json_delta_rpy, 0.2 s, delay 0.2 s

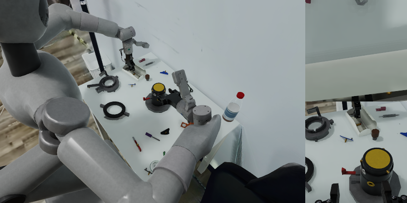R 409 -174 252, 18 90 -40, 98 -19 0, 51. L 507 275 37, 0 1 -100, -2 -100 -1, 7. Camera 21 -565 878, 39 49 -78, 78 -63 0

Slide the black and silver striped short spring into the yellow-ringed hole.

{"right": {"position": {"x": -3.2, "y": -25.9, "z": 7.7}, "rotation": {"roll": 2.8, "pitch": -0.6, "yaw": -3.1}, "grip": 0.71}, "left": {"position": {"x": -18.2, "y": -16.4, "z": 12.4}, "rotation": {"roll": 0.5, "pitch": -1.5, "yaw": -5.5}, "grip": 0.00}}
